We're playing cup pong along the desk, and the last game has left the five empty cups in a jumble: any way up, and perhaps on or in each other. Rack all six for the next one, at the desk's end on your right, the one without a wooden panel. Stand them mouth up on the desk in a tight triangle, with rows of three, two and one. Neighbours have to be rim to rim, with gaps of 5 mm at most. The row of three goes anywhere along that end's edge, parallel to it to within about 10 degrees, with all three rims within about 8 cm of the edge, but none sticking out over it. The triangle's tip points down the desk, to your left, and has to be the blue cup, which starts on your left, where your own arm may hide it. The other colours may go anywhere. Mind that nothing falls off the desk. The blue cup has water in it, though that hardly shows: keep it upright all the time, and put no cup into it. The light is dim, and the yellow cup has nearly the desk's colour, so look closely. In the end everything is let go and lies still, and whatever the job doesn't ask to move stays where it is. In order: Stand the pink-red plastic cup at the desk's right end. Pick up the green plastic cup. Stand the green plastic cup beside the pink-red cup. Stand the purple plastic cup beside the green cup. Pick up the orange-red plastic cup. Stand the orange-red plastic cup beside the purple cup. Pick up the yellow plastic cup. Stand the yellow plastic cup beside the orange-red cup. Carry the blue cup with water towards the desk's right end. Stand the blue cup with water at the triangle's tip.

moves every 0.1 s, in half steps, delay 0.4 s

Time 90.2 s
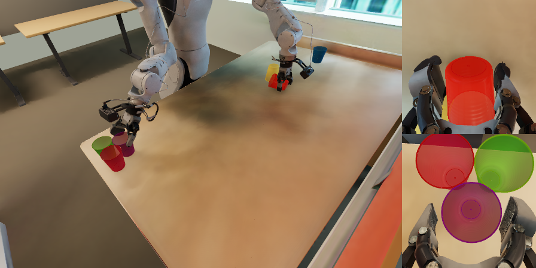C542 R410638398453571448426500567090e447600509 L596653499503600497436500423067e578560572

R517440518 L503406499
R518428516 L504392495
R515428513e529494501 L504394495
R510444508e532492498 L504420495
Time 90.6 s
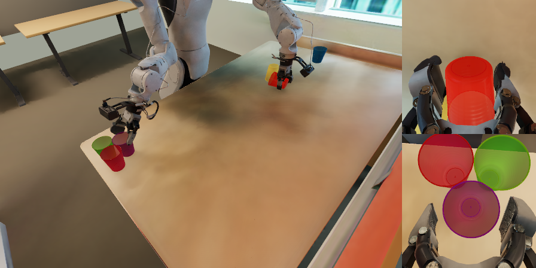C542 R411635399453571448426500567090e448600509 L596649499503600498436500423067e580558573

R509462505 L503444497
R503482503 L500476500e509474503
R503492499 L502490501e506482500
L506498502
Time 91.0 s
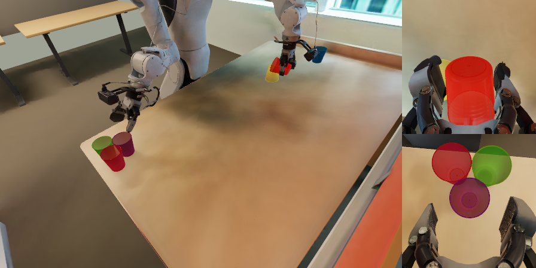C542 R414621402453571448425500567090e451599510 L596628498503600497436500423067e586549577

L504498501
hold
hold
hold
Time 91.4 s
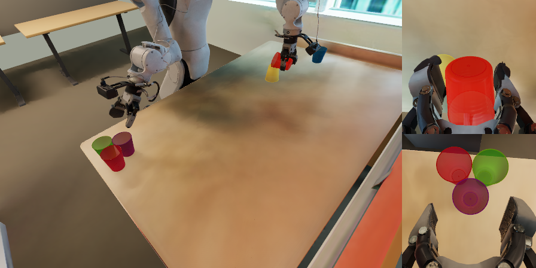C542 R415619403453571448426500567090e453599510 L596625498503600497436500423067e588546577

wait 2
L492494480495500503490e497502495
L470476431481500506490e490506480
L435446367461498515490e477510461
L401412317446494524490e466514444
L382380292436488534490e453518434
L371352291433482543490e442518428
L375336307436476553490e434518427
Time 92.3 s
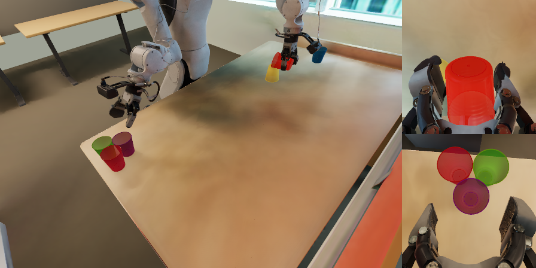C542 R415619402453571448426500567090e453599510 L593621489501599488436491423067e586546574

L387332332445472558490e428516430
L404346363454472561490e426514437
L423372396465472560490e430512449
L445406425477474556490e439510461
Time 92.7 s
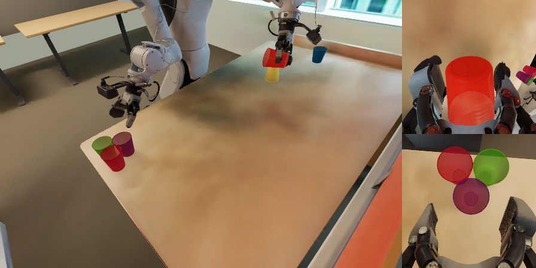C542 R415619402453571448426500567090e453599510 L567590443479577440457438435067e575550561

L460438449487482544490e451506471
L477468473495490528490e470502484
L489490490498496512490e487502494
hold
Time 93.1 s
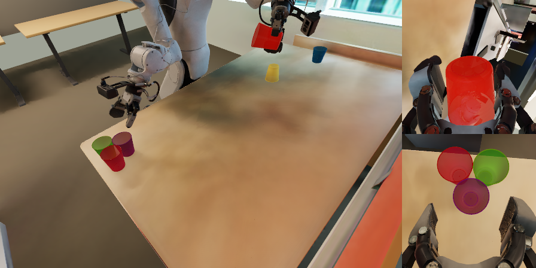C542 R415619402453571448426500567090e453599510 L551563420469547418500413450067e563551550

hold
hold
hold
hold
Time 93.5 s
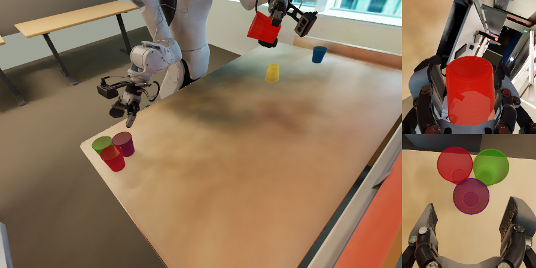C542 R415619402453571448426500567090e453599510 L548559417468541415512413453067e558552547

hold
R506496496497498501500e499500502
R524480478489490501500e497502503
R550458458480478502500e490504505
R580436442472466503500e485506508
R612416436461458502500e482506511
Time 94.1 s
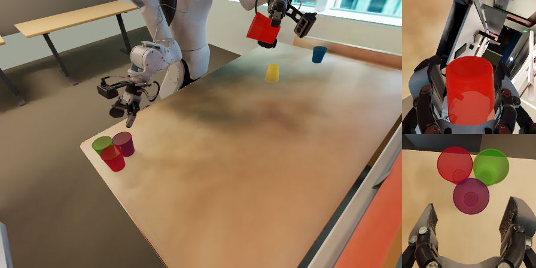C542 R415619402453571447425500567090e453599510 L548559417467541415512413453067e558552547

R644400442456452498500e479508514
R672386458451446494500e474508515
R697376483449442489500e473508518
R711376518449440483500e472508520
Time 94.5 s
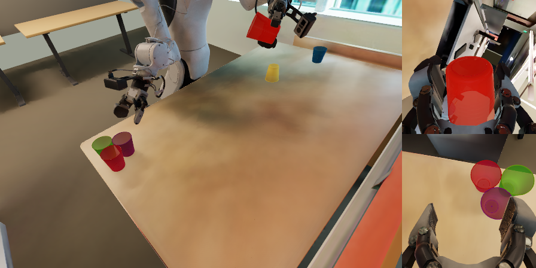C542 R428609393464560429415509551090e451599511 L548559417467541415512413453067e558552547

R715376550451438477500e470508522
R706380583455440470500e468506519
R685388608463444465500e470506520
R659400623470448463500e473504518
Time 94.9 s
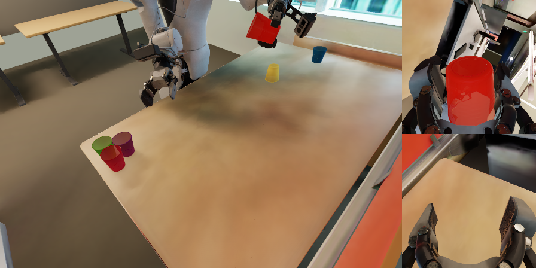C542 R471582386506527404404529502090e446601514 L548559417467541415512413453067e558552547

R628412627477454461500e473504518
R597428619485460463500e476502515
R570442601489468469500e481502513
R544458576495478477500e486502510
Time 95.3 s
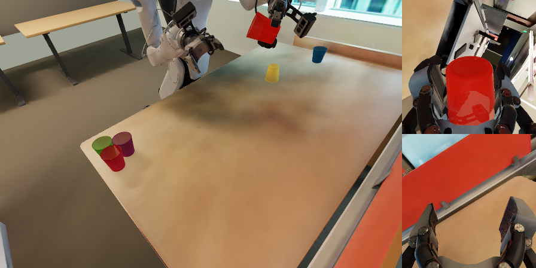C542 R506560403543497410419544460090e441602517 L548559417467541415512413453067e558552547

R524478548498486487500e491500508
R508492520500494494500e494500504
R501500504
hold
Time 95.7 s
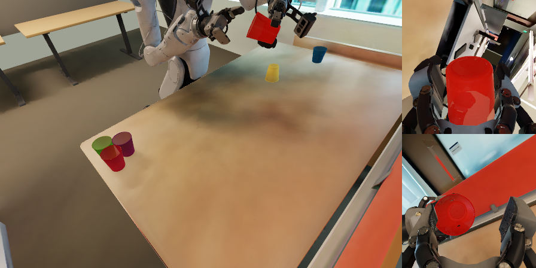C542 R524546424561475425445555437090e437602520 L548559417467541415512413453067e558552547

hold
hold
hold
R506504496
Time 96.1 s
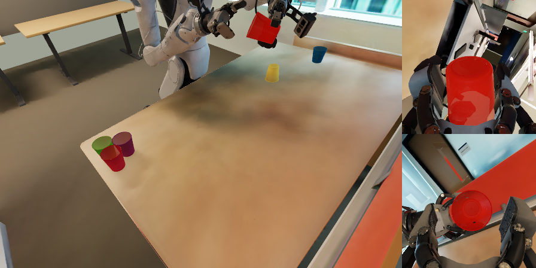C542 R527544429563472427450557435090e436602521 L548559417467541415512413453067e558552547

R516508491
R530514485499498497500
R535512484
R530512485
R525506489
R521506492
R519506494
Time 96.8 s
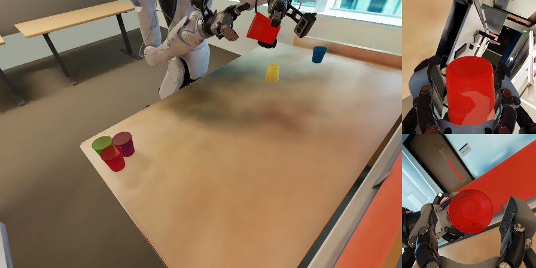C542 R531547426563471428451557434090e439602519 L548559417467541415512413453067e558552547

R515504494
R515502494
R509500497
R509500497
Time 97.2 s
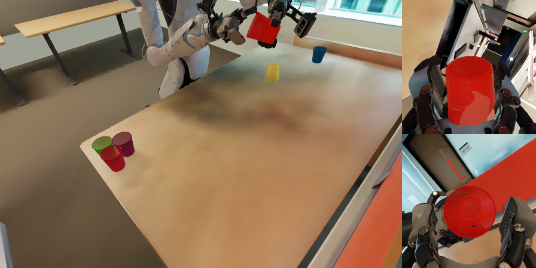C542 R535548424563471428451557434090e442602518 L548559417467541415512413453067e558552547

R512502496
R512502496
R507500498500500500493
R502498501500500500493
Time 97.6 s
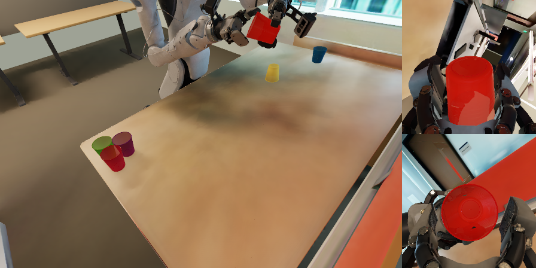C542 R537549423563471428451557434090e443602517 L548559417467541415512413453067e558552547

R500498500500500500486
R500498500500500500486
R500498500500500500486
R500498500500500500486
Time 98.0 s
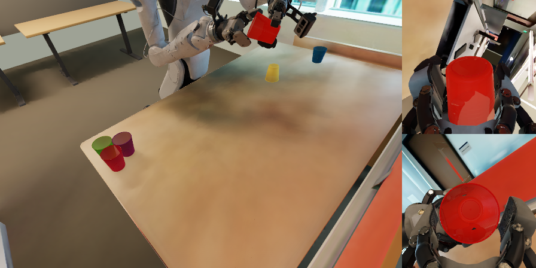C542 R539549423563471428451557434086e444601516 L548559417467541415512413453067e558552547

R500498500500500500493
R500498500500500500493
R500500500500500500493
hold
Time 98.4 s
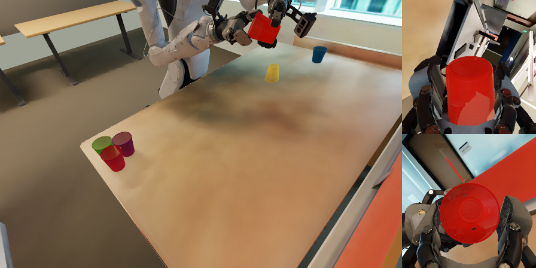C542 R539549423563471428451557434080e444601516 L548559417467541415512413453067e558552547

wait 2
L500500500500500500514
L500500500500500500514
L500500500500500500511
hold
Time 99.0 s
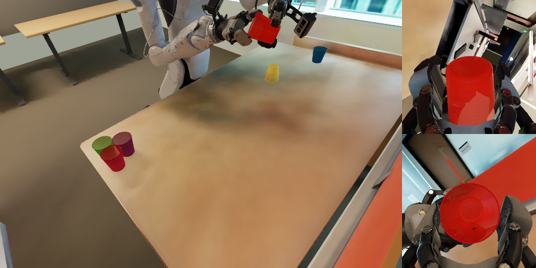C542 R539549423563471428451557434080e444601516 L548559417467541415512413453067e558552547

hold
hold
hold
R491496503 L511502497
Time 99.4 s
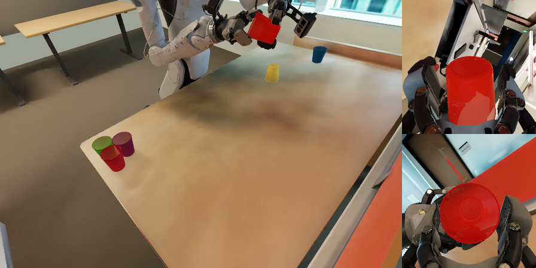C542 R539549423563471428451557434080e444601516 L548559417467541415512413453079e558552547

R482492509 L520504496
R473492510 L529506495
R473496510 L533506496
R477496507 L530506497
R483498507 L526504498
R485498506 L520504498
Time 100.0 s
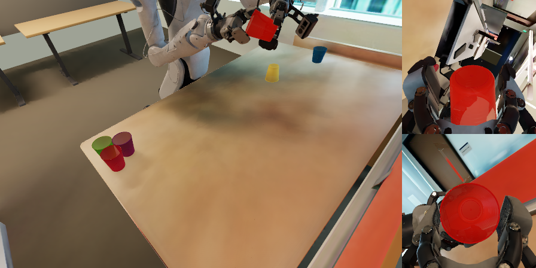C542 R536548424563471428451557434080e443602517 L550560416467541415513413453079e558551547

R488500504 L520504498500500500508
R488500504 L517504499500500500508
R488500504 L517502499501498498505
R488498504 L515502499e510484501
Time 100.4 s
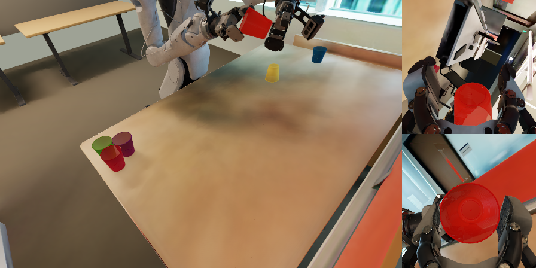C542 R532546426563471428451557434080e440602519 L555561415467541415513413453079e559548546

R491500501 L513500498e510484501
R496502501 L515504501
R498504499 L506500500
L504500501
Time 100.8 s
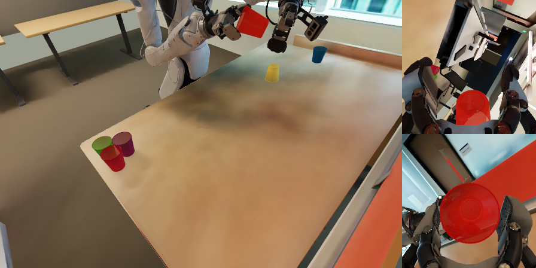C542 R530545427563471428451557434080e439602519 L556561415466540415513413453087e559546546

L504500501
L504500501
hold
hold
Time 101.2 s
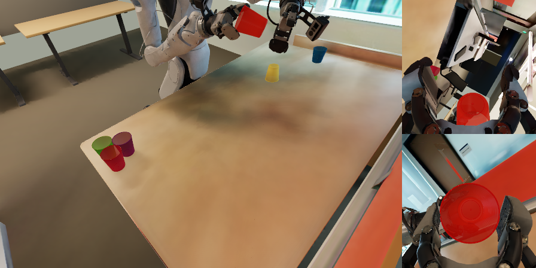C542 R529545427563471428451557434080e438602520 L558562415467541415513413453087e560545546

hold
R496508494e497500501
R483528482504502508490e490500505
R462560462509506518490e479500508
R438586446513508525490e467500510
R410608434515508530490e458500513
R382624429520510536490e450498517
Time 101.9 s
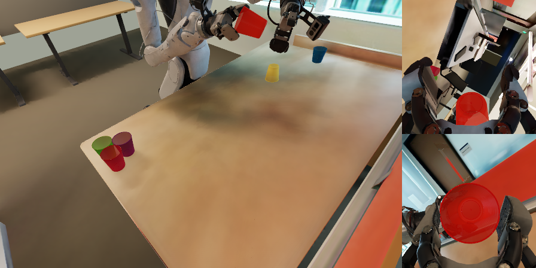C542 R529547426563472428451557434080e437602520 L558561415467541415512413453087e561545546

R355638429522514541490e443496519
R329638437525516544490e439492520
R306636450528516547490e434488522
R286622467528516547490e431484523
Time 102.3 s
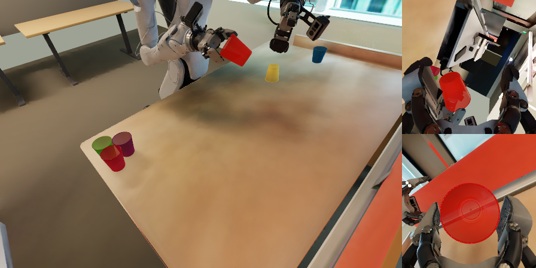C542 R512568414564495423436552443080e429602522 L558561415467541415512413453087e561545546

R274606484529518546490e433482524
R268586501528518543490e435478525
R272564515526518542490e438476522
R283544525527518540490e443474519
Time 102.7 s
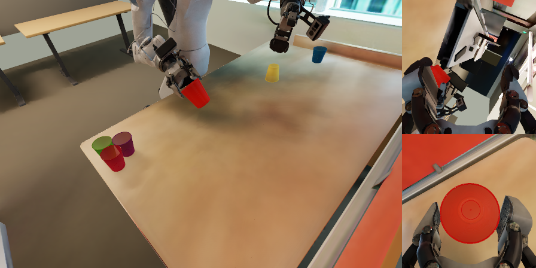C542 R476595404552529420417537459080e417600526 L558562415467541415512413453087e561545546

R303524534524518535490e451474515
R330508536520516530490e457476515
R362500534515514524490e466480512
R398494527511510516490e474484508
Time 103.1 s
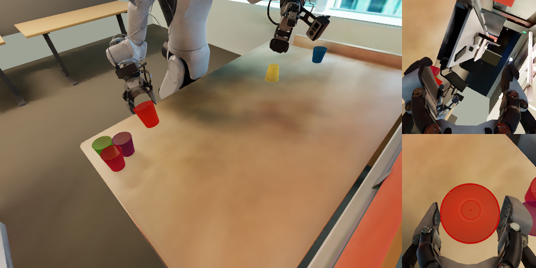C542 R436609406533555423406519473080e406596530 L558562415467541415512413453087e561545546

R439496518508506509490e484490505
R475498506503504505490e493496502
R495502503
hold
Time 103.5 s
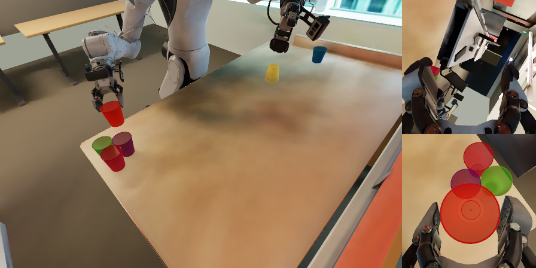C542 R403610413512570430401502485080e398592533 L558562415467541415512413453087e561545546

hold
hold
L505498504499502497500e504498501
L520500517501506485500e520498511
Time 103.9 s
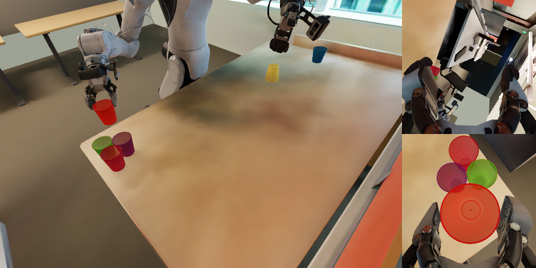C542 R399610414510571430401500486080e396591533 L558562415467541415512413453087e561545546

L539504536501512471500e538500525
L553514558502516456500e558500542
L558536578508522446500e571502559
L560570606518528439500e575500571
L560600636529532438500e577496585
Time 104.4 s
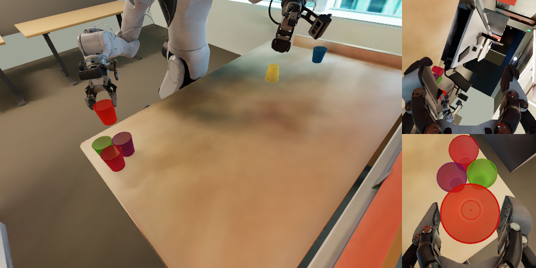C542 R399610414510571431401500486080e397591533 L561562418468544416505412452087e564545548

L561628666541534440500e575494599
L561650695550534445500e568492607
L555654721556534453500e558488612
L549652740559530463500e548486615
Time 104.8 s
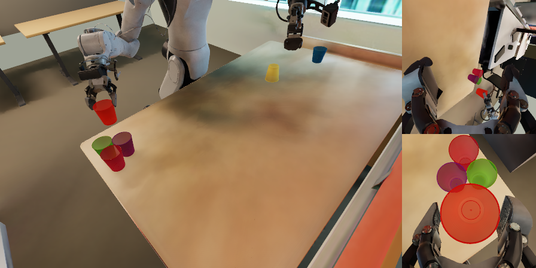C542 R399610414510571430401500486080e397591533 L573572436475562426463423448087e577545561

L536634742560526472500e535486609
L523610729555522480500e523486596
L510580697546518488500e515486583
L503554655534512492500e508488564
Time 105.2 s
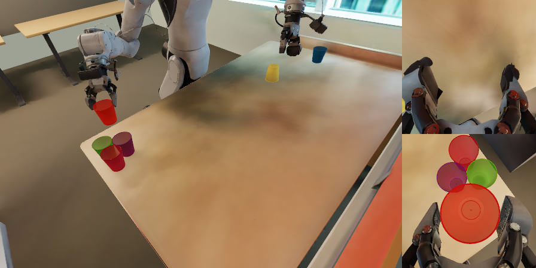C542 R399610414510571430401500486080e397591533 L585602477490590458428464440087e590543582

L499530592520506496500e504492539
L498512537509502499500e501496515
L498500506
L500498500
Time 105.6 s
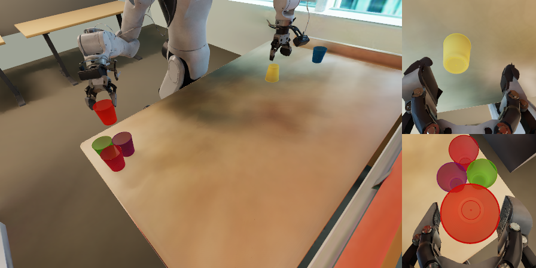C542 R399610414510571430401500486080e397591533 L590622520499600494417496444087e595540599

hold
hold
hold
R501510498 L500506500500502500495
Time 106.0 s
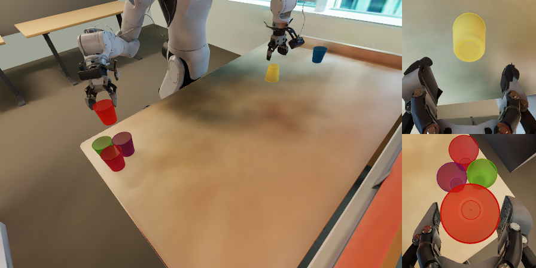C542 R399610414510571430401500486080e397591533 L590625528500600500416500446087e595540603

R501522498 L498514499500502500495
R501542498 L498530499
R501554496 L498540499
R501562498 L499544502
R503560497501498496490 L500542500e497508489
R503560497 L500542500e497508489
R502558494 L500542500
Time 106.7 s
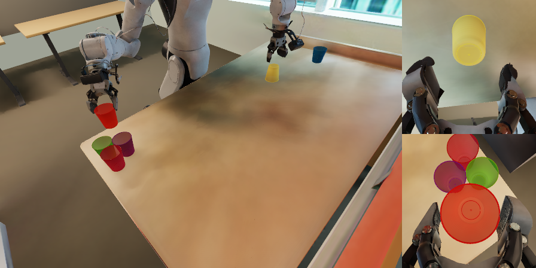C542 R399616414509571430401500487080e398592534 L590628528500600500416500446082e595541603

R504552493 L500540500
R506546489 L497542501
R506538489 L499534502
R503530491 L497528501
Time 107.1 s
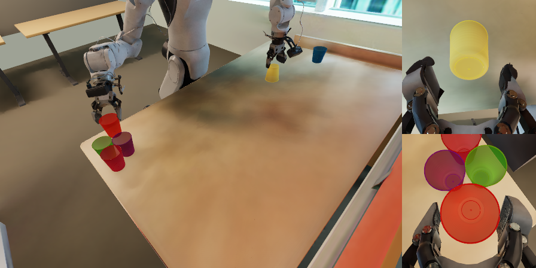C542 R399629413510571430401501486080e400593535 L590637527500600500416500446082e594544601

R503518492 L500520500
R502512494 L500516500
R503504497500500500514 L500508500500500500493
R503504499500500500511 L498504499500500500493
